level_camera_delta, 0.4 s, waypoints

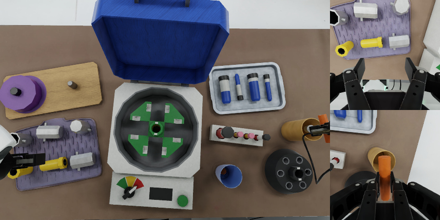R 494 622 45, 32 95 4, 93 -32 15, 21. L -349 579 -42, 0 100 0, 100 0 7, 68. Camera 851, 2 99 16, 100 -2 0

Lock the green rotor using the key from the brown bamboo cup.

R501542502499501499479 L500500500500500500501
